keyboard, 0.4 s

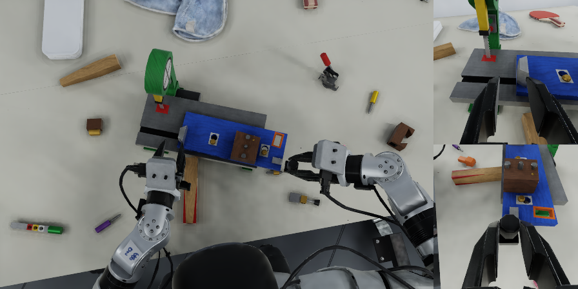R 146 823 176, -85 51 16, 18 0 98, 18. L -85 828 214, 15 26 95, 99 1 -16, 27. Camera 926, 0 97 26, 100 0 0

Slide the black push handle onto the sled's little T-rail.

R> x18 L> d2 f3 w8
